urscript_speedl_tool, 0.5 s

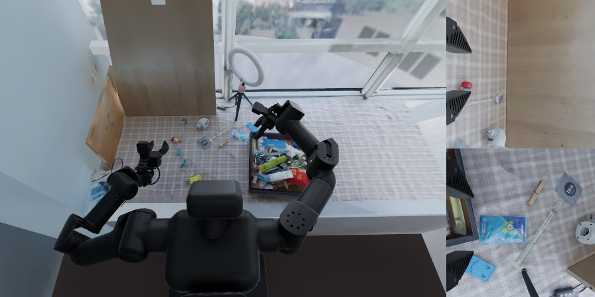R 179 1118 748, -41 91 11, 27 0 96, 76. L -325 1058 633, 0 50 87, 100 -1 1, 53. Camera 1211, 0 87 50, 100 0 0

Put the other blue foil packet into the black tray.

speedl(in_tool([0.084, 0.021, 0.099, -0.05, -0.01, 0.09]), a=5) # right
rq_move(77) # right
speedl(in_tool([0.000, 0.000, 0.000, 0.00, 0.00, 0.00]), a=5) # left
rq_move(127) # left
